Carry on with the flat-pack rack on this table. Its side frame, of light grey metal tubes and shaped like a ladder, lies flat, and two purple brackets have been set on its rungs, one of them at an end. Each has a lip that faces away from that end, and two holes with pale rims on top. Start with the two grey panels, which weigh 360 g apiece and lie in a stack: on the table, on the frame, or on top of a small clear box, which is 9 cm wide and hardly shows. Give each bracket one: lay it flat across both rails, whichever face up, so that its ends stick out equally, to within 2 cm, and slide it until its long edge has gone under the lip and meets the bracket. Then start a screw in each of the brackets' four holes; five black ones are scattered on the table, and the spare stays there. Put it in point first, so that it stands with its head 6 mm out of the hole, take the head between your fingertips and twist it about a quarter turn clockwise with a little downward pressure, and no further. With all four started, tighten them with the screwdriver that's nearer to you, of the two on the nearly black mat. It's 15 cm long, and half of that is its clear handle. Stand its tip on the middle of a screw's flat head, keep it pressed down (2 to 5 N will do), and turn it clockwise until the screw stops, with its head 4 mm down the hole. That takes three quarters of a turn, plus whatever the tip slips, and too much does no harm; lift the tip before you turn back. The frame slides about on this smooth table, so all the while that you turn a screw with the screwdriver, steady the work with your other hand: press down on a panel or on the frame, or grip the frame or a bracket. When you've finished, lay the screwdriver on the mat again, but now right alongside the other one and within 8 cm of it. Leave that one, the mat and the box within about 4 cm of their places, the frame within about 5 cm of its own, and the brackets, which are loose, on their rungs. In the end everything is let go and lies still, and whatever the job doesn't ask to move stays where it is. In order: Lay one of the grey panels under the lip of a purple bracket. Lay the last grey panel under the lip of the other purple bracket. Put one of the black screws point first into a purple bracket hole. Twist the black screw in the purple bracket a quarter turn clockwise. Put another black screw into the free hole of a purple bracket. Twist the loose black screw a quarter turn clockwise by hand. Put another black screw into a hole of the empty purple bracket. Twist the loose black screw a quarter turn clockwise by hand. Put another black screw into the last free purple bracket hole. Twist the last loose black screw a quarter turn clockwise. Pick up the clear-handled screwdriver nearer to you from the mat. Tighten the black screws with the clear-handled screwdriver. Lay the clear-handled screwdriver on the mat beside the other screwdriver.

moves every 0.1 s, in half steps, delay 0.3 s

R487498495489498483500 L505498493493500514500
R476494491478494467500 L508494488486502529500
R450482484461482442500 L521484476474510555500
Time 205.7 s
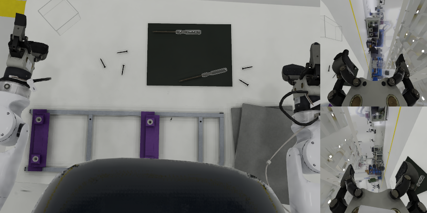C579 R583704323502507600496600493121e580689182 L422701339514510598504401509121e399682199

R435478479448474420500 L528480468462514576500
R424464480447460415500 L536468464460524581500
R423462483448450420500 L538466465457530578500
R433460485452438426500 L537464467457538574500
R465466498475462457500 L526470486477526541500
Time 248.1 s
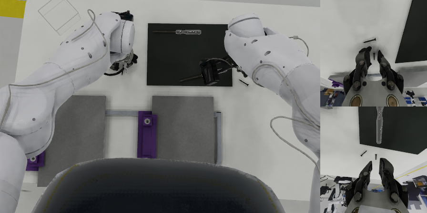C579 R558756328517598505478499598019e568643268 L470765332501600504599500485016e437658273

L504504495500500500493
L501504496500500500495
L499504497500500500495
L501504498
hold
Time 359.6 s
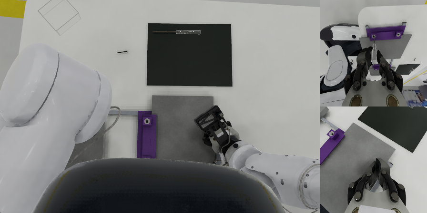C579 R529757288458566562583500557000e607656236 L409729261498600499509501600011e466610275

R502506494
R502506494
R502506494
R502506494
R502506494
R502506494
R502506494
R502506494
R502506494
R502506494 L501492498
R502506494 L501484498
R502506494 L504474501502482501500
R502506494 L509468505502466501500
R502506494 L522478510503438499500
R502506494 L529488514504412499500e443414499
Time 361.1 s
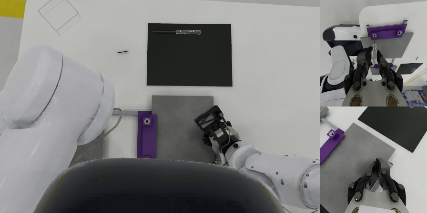C579 R529757288458566562583500557000e607656236 L410727260498600498509502600011e466608274

R502506494 L537494515504404499500e425408501
R502506494 L546494519503400497500
R502506494 L545494518503402497500
R502506494 L542494519505402498500e438446491
R502506494 L541494517503402497500e429450492
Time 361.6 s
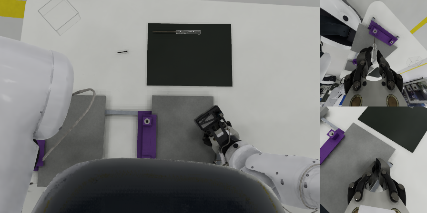C579 R529757288458566562583500557000e607656236 L414723262497600499441499581011e457592273

R502506494 L545494516504402495500
R502506494 L545496518503402497500
R502506494 L543496515503400497500
R502506494 L545496516503398497500
R502506494 L545494516503398497500
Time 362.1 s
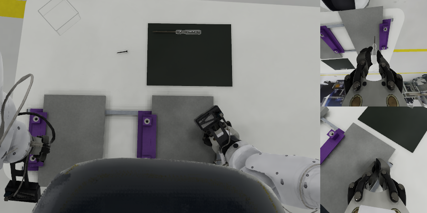C579 R529757288458566562583500557000e607656236 L423722266498600499400498500011e443581271

R502506494 L545494518504398495500
R502506494 L543496517504398495500
R502506494 L541496517501400496500
R502506494 L541498515501402496500
R502506494 L541500515503402497500
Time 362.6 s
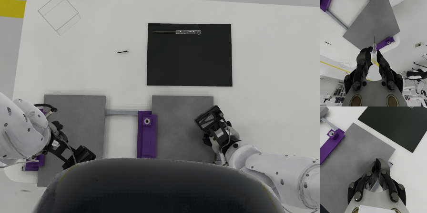C579 R529757288458566562583500557000e607656236 L433721269499600500444500417011e429579270

R502506494 L540500512501402496500
R502506494 L540500512501402496500e437536503
R502506494 L538500512501402496500
R502506494 L540502508500404494500
R502506494 L537504509499404496500
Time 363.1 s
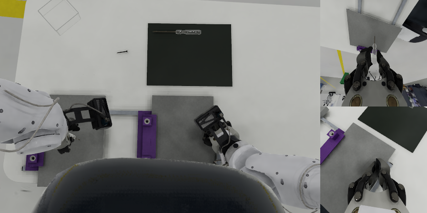C579 R529757288458566562583500557000e607656236 L442721273499600502535502406011e416583270

R502506494 L531504507499430496500
R502506494 L524504504499456496500
R502506494 L511502504501478498500
R502506494 L504500501
R502506494
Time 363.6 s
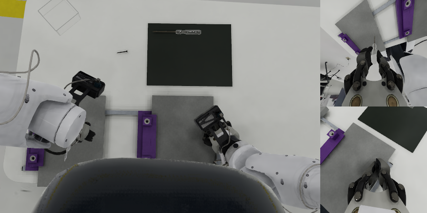C579 R529757288458566562583500557000e607655236 L450721276500600502591501458011e403594271

R502506494
R502506494
R502506494
R502506494
R502506494
R502506494
R502506494
R502506494
R502506494
R502506494
R502496494 L516496510507504498500
R501488496496502501500 L529492521516508497500
R495460513484508503500 L559486536530516494500
R488434534473512505500 L579484547541522491500
R474402567461522509530 L596484551548528491500
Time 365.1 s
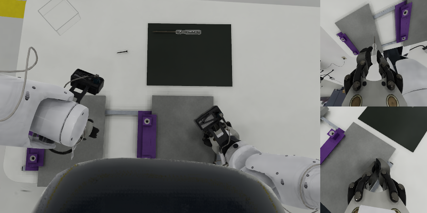C579 R529757288458567561583500556000e607654236 L453721278501600507593502463011e403596272

R469392580450530510530 L604486554549528494500e582526538
R459380598449534507520 L611488557553528495500e601536538
R459380602444536503505 L609488562558526499500
R456380605446540498500 L609496558555524500500
R458384606448542492500e396456595 L609498558554522502500
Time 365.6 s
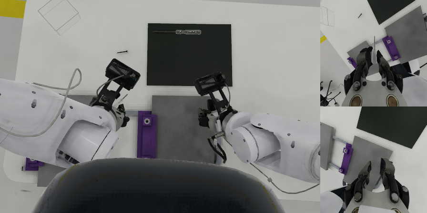C579 R526741296465586536592523533027e606644243 L474716294512588547584516449011e416601278

R453394596449540488500e372450592 L598500558555520507500e680522477
R456404593453542483500 L595502555552518508500e665536461
R464426572467530484500 L573504541540512508500
R475448553479520486500 L552506527528508506500
R489478526490510492500 L523506512514504503500e540520482
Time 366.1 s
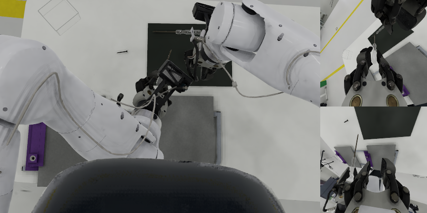C579 R518716316478597494596521481029e585633263 L501713311522554581574545450011e452608280

R497492516 L510504501
R501498504
hold
hold
hold
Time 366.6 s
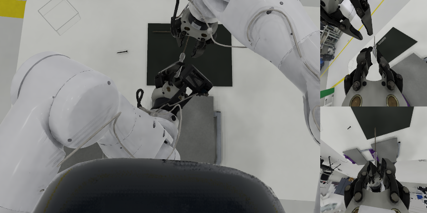C579 R514707325483597483594511467029e564627270 L509714316525540588570556455011e467614275

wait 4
R499510497
R497522497
R491540490
R487552489
R488544487e485516501
R489532490e487506502
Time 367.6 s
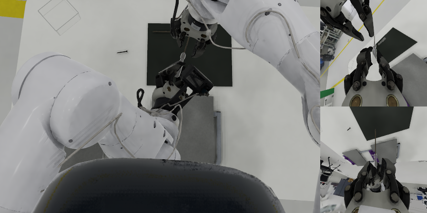C579 R514710325484597484594510467029e564628271 L510714316525540588570556455011e467615274

R499518497499500497494
R499508497498500499494
R499504497500500500488
R499502497500500500488
R499502496497500501488
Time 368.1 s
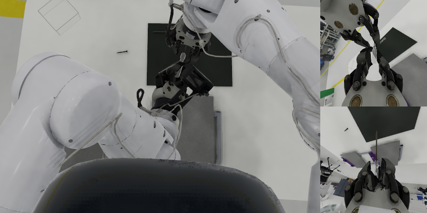C579 R512717323484597483594510467026e561631271 L510714316525540588570555455011e467615274

R501502498497502501491
R498502499500500500493
R498500499500500500494
R498500499500500500495
R500500500500500500495 L501498498500500500520
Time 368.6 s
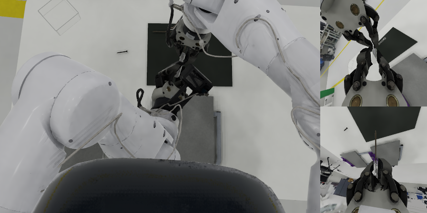C579 R512718323484597483594510467011e561631271 L509714316525540588570556455011e467615274

R500500500500500500504 L501498498500500500520
L496494488500500500513
L491488478e514484490
L485482459e517476487
L485474446
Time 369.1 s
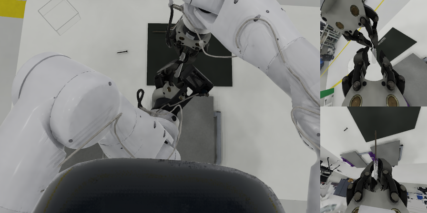C579 R512718323484597483594510467010e561631271 L510714315525540588570555455028e468614274

R499508504508484503500e499490502 L488480451
R499518510515470505500e504490501 L491486465e524478481
R505536523528446506500 L495492483e529480478
R505550534538426507500 L499494496
R506562530539420503500 L497498503
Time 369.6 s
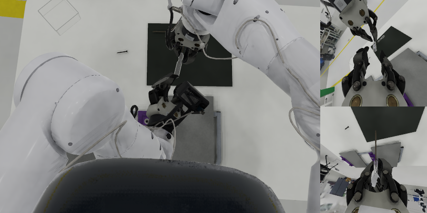C579 R511719324483597485596513475010e561631271 L506709305525540588571555455029e470610272

R505566527540420500500 L495502502
R506570525540422495500 L496502501
R506572525539422493500 L497500501e508496494
R504574525539422486500 Le506496494
R503574527540424482500e479538495
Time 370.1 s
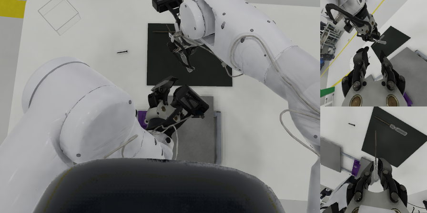C579 R510732334481598509587513548010e562634270 L506708304525540588570555455029e473608270

R503576527542422479500e471548492
R501582526540424476500
R502576520534438476500
R502568513527452478500
R502548507515474486500
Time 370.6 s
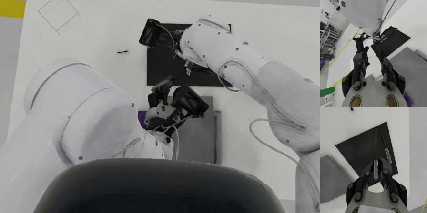C579 R510750343479592533531474592010e557642269 L506708304525540588570555455029e474608269

R502534501504492495500
R502520501
R504514499
R504508499
R504504501
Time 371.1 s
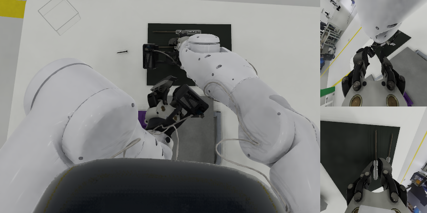C579 R509763345478588541500458591010e548653265 L506708304525540588570556455029e474608269

hold
hold
hold
R502498501501500498514
R502498501500500500514
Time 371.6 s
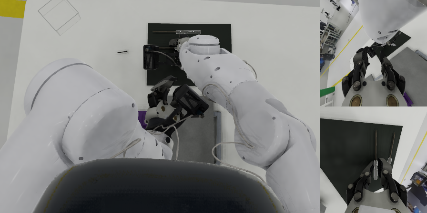C579 R509764345478588541500458591010e547655264 L506708304525540588570555455029e474608269

R502496501500500500510
R503498499
R505484493
R508470488
R515442482
